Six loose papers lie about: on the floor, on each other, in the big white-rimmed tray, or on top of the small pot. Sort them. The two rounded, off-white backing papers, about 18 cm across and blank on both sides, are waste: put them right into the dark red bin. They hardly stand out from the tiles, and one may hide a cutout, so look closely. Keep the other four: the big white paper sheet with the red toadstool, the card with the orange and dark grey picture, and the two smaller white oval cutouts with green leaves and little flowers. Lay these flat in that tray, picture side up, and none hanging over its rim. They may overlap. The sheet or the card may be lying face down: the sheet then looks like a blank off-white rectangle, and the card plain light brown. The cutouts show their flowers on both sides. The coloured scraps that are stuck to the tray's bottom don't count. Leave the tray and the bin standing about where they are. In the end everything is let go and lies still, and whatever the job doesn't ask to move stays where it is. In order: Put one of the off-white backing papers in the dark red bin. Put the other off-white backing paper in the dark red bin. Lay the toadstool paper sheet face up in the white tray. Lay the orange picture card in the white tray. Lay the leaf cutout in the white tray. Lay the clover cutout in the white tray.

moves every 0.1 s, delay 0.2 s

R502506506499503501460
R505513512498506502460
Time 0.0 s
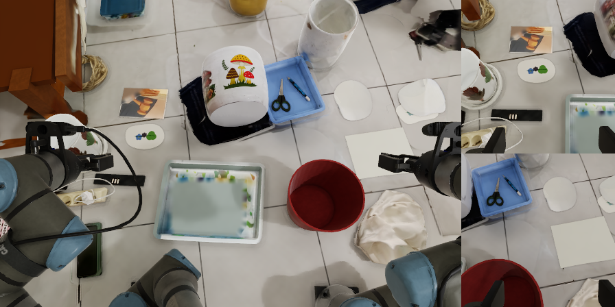C571 R595672308500587548600502496088 L412674312501589546600500497088

R511530528496513504460
R515541538494518505460
R519551548492523506473
R519552549492524506485
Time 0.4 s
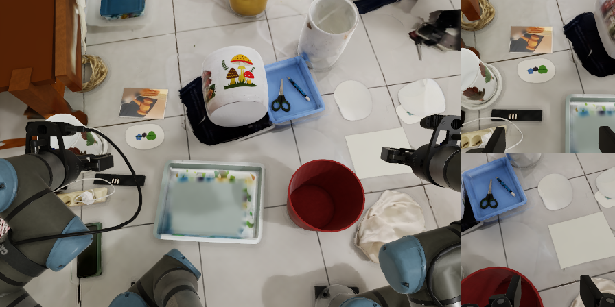C571 R597679314502589546599505486053 L412674312501589546600500497088

R520553550492524506500
R519552550492524506500
R520552551492524507500
R519552551492524507500
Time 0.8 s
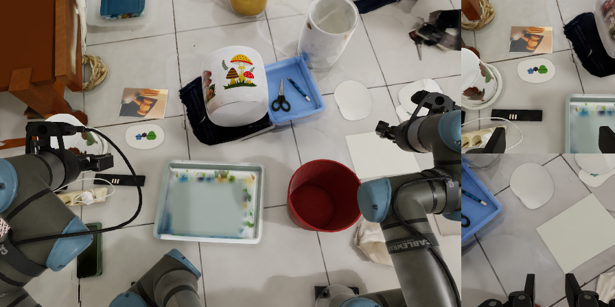C571 R604698331508594534590508457032 L412674312501589546600500497088

R519552551492524507500
R519552550492524506500
R519553550492524506500
R519553550493524506500
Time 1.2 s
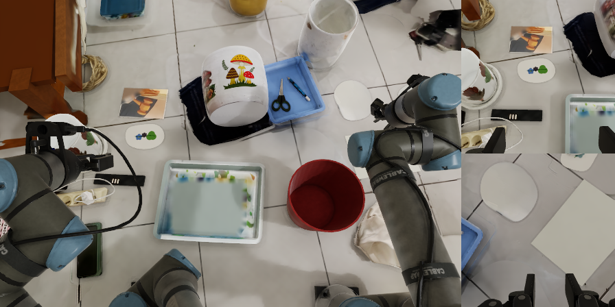C571 R610717350508597521572509431032 L412674312501589546600500497088

R519553551493524507500
R520553550492524507500
R519554549492523507500
R518556547492522506500
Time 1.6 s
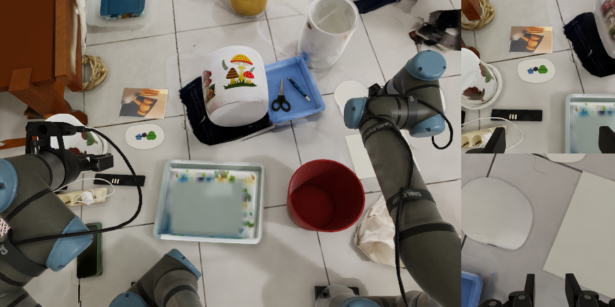C571 R616736368506599509547506412032 L412674312501589546600500497088

R512557532495515504500
R507556518497508502500
R501543504
R501530502
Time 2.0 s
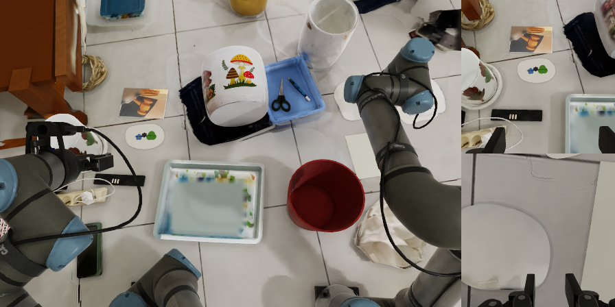C571 R621756383500600500525500403032 L412674312501589546600500497088

R500513499
R500506500
hold
hold
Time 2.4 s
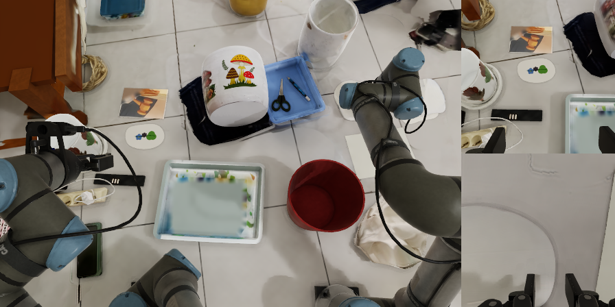C571 R621766384500600500524500403032 L412674312501589546600500497088

hold
R499505500
R499510498500501500500
R497517497500502500500
R496521495
R496521496500502500500
R497518496
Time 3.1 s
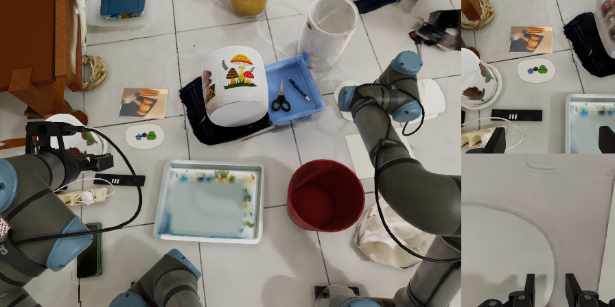C571 R621770383500600500522500403032 L412674312501589546600500497088

R498512498
R498508498
R498504499
R498502499
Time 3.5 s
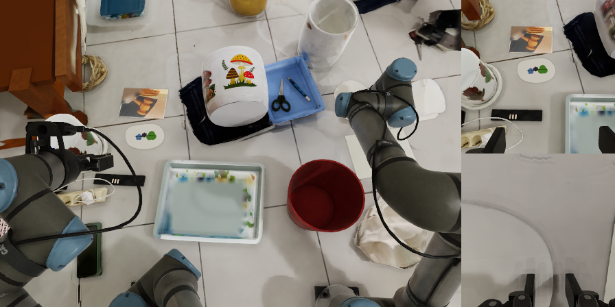C571 R620775382500600500521500402032 L412674312501589546600500497088

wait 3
R500502500
R500503500
R500503500
R500502500
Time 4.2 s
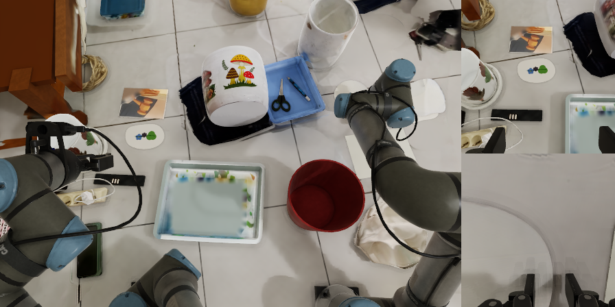C571 R620776382500600500521500402032 L412674312501589546600500497088

R500502500
R500503500
R500503500
R500502500
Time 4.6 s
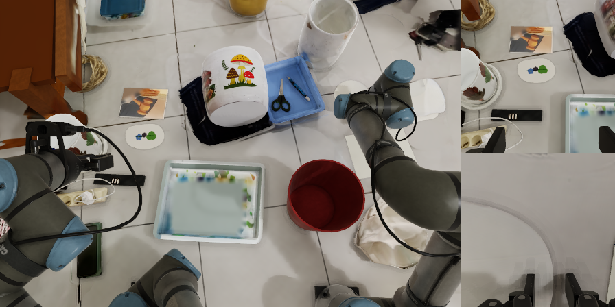C571 R620777382500600500521500402032 L412674312501589546600500497088

R500502500
R500502500
R500503500
R500502500
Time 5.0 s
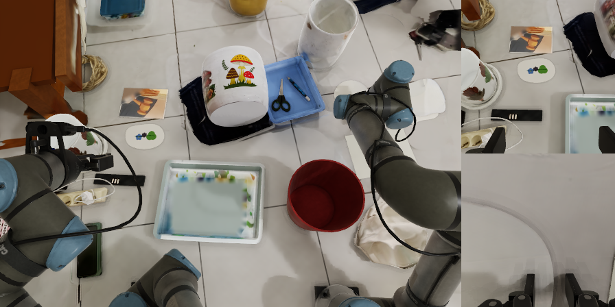C571 R620778382500600500521500402032 L412674312501589546600500497088

R500502500
R500503500
R500500500
hold
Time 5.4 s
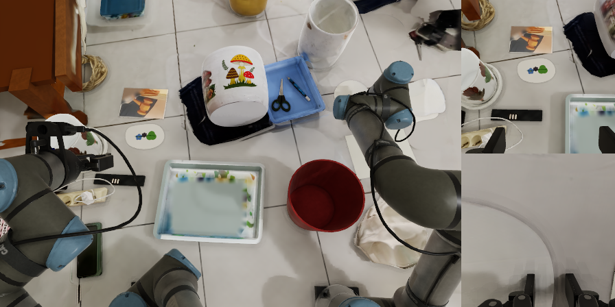C571 R620778382500600500521500402032 L412674312501589546600500497088

hold
R500498499
R500497499
R500496500
R500496501
R501496501
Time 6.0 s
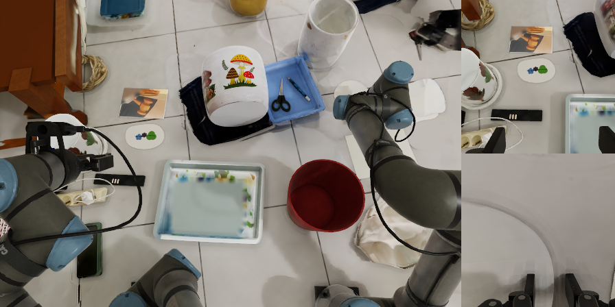C571 R620778381500600500521500402032 L412674312501589546600500497088

R500497501
R500497501
R501496501501500500468
R501495502501501500468
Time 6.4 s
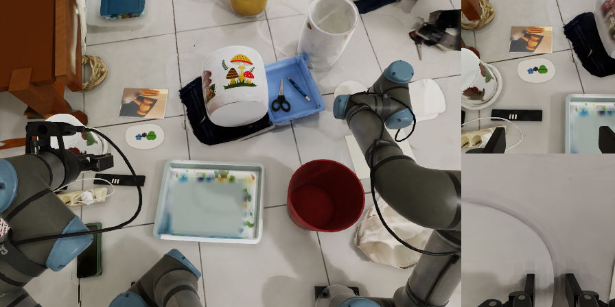C571 R620778381500600499521499402032 L412674312501589546600500497088

R501496501501501500468
R500498500500501500482
R500499500500500500492
R500499500500500500492
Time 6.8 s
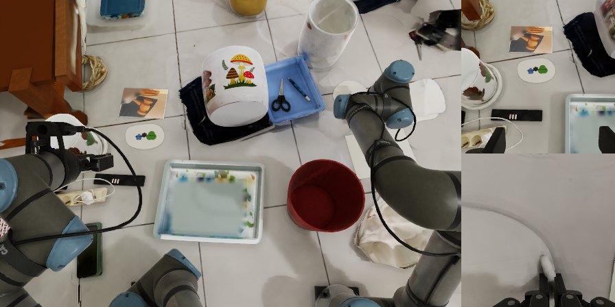C571 R620777382500600500520500402008 L412674312501589546600500497088

R501499501501500500492
hold
R500493502
R500486502
R499468507
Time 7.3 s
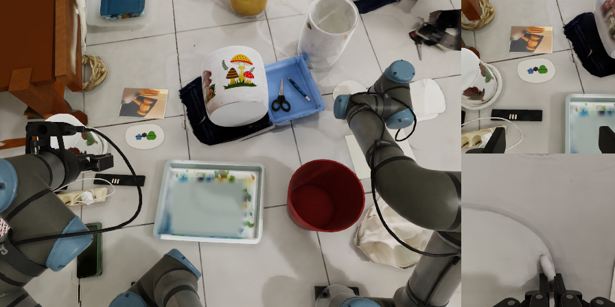C571 R620777382500600501520501402008 L412674312501589546600500497088

R498455510
R497442514
R496438515
R496433517
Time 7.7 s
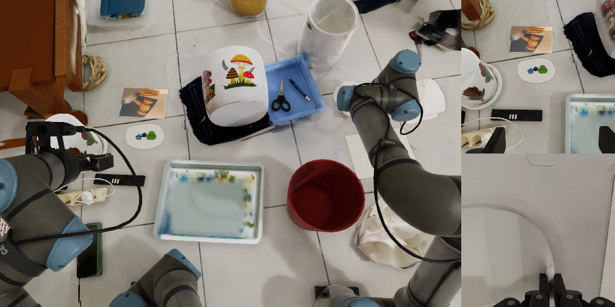C571 R620765384500600500520500402008 L412674312501589546600500497088

R496430518
R497435518
R497441517
R497460512
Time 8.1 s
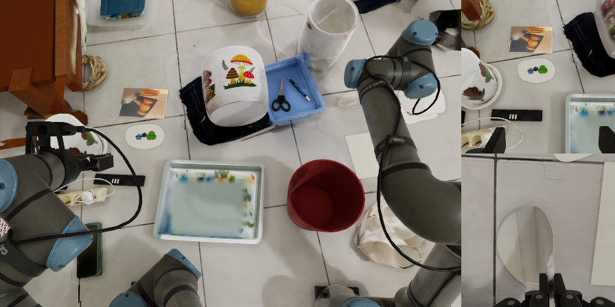C571 R619741390500600500520500402008 L412674312501589546600500497088

R497474508
R498492503
R499497502
R500503500
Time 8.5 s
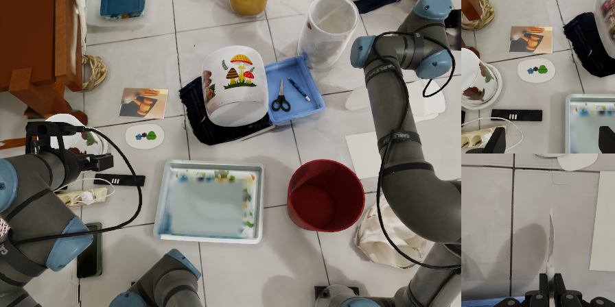C571 R618726394500600501520501402008 L412674312501589546600500497088

R500503501
R500502500
hold
hold
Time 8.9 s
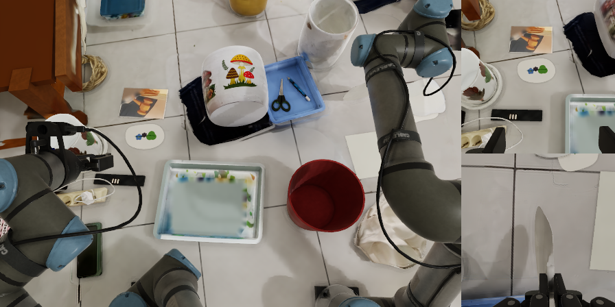C571 R618726394500600501520501402008 L412674312501589546600500497088

hold
hold
hold
hold
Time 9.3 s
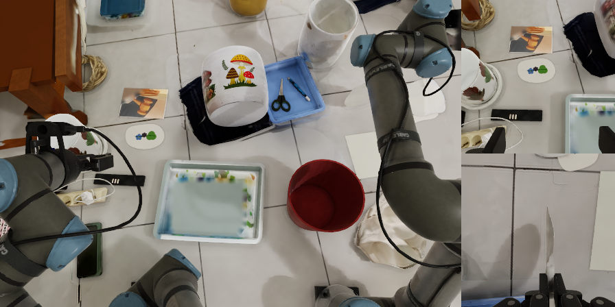C571 R618727394500600501520501402008 L412674312501589546600500497088

hold
hold
hold
hold
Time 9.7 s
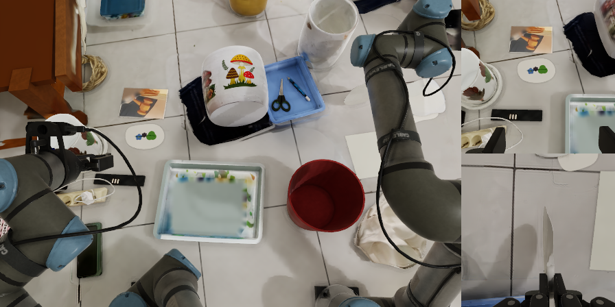C571 R618727394500600501520501402008 L412674312501589546600500497088

hold
R497493495
R493486489
R485470474499500500492
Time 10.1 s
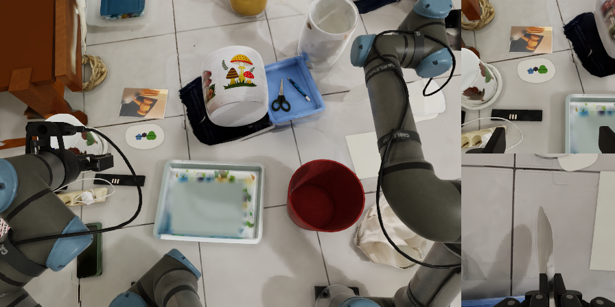C571 R618726394500600501520501402008 L412674312501589546600500497088

R479459463
R474451452
R473452450
R471453447
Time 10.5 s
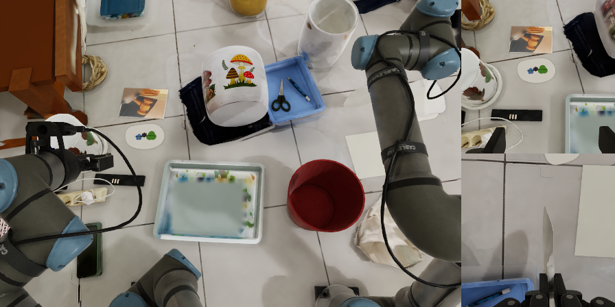C571 R612715384500600500520500402008 L412674312501589546600500497088

R471453447
R471453447
R471453448
R471453447
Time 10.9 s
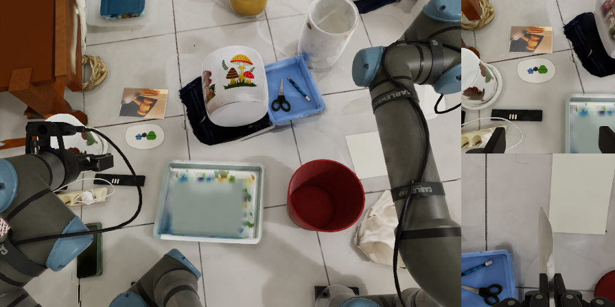C571 R602698365500600500520500402008 L412674312501589546600500497088

R471453447
R470457445
R468461443
R466474438
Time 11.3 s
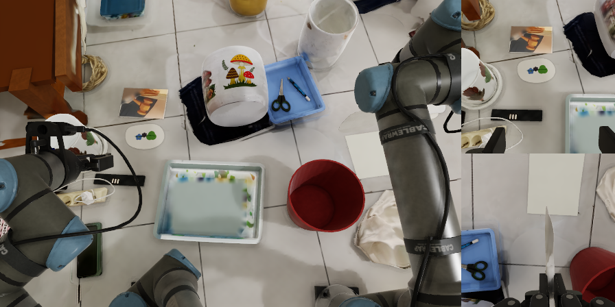C571 R592681346500600500520500402008 L412674312501589546600500497088

R465484436
R464495434
R463497433
R463501433
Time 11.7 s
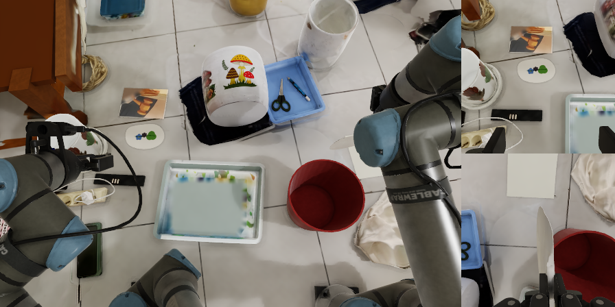C571 R581671323500600500520500402008 L412674312501589546600500497088

R464502434
R472522449
R479541464
R490558486
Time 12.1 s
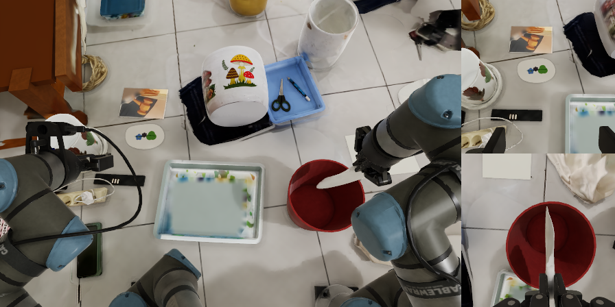C571 R568672299500600500520500402008 L412674312501589546600500497088

R495560496
R500561505
R500561506
R500561507
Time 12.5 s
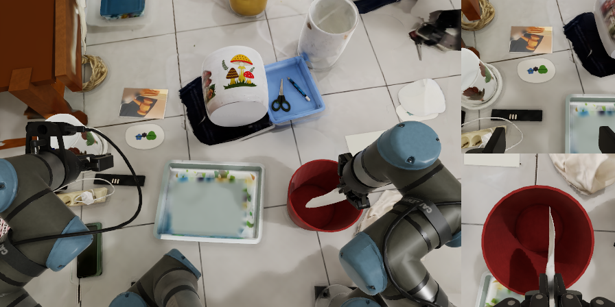C571 R564691292500600500520500402008 L412674312501589546600500497088

R499562508
R499558508
R499554508
R500544506
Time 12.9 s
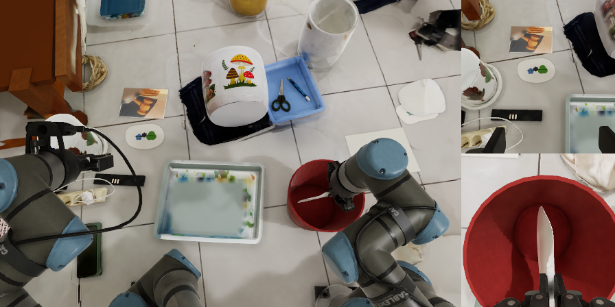C571 R564713295500600500520500402008 L412674312501589546600500497088

R500537505
R500524503
R500516502
R501507501
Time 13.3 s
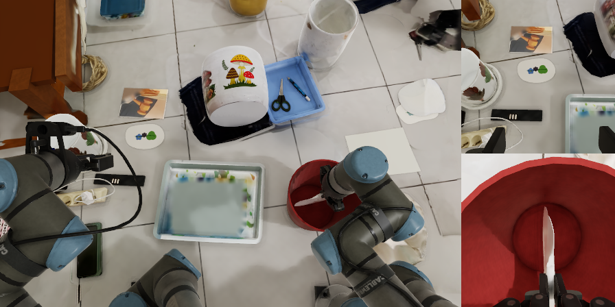C571 R564729297500600500520500402008 L412674312501589546600500497088

R501504500
hold
hold
hold
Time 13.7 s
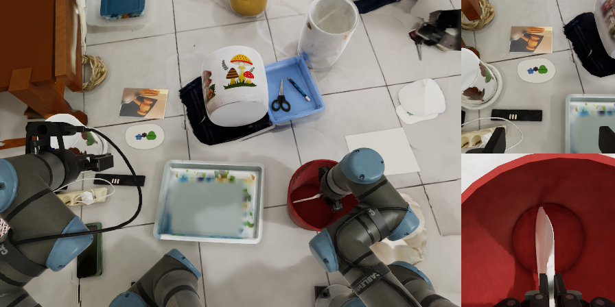C571 R564732297500600500520500402008 L412674312501589546600500497088

hold
R500500500499500500524
R500500500499500500524
R500500500499500500524
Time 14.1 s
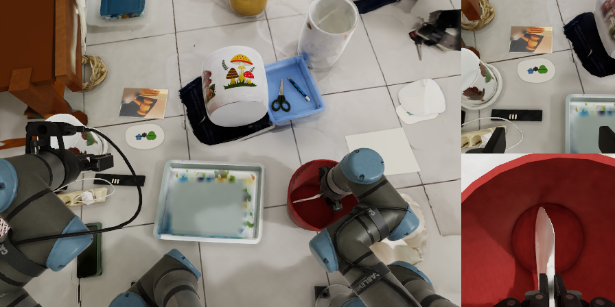C571 R564732297500600500520500402008 L412674312501589546600500497088

R500500501500500500515
hold
hold
hold
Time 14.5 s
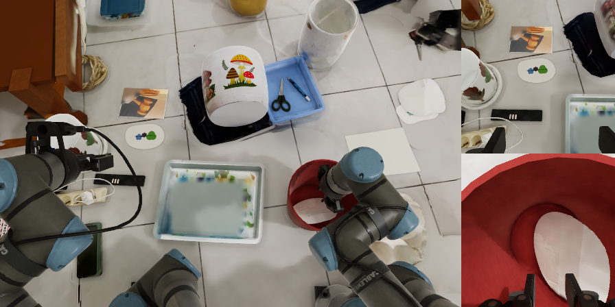C571 R564732297500600499520499402032 L412674312501589546600500497088

hold
hold
hold
hold
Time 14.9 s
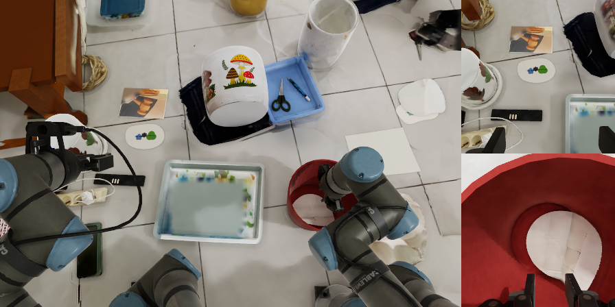C571 R564732297500600499520499402032 L412674312501589546600500497088

hold
hold
hold
R500490500
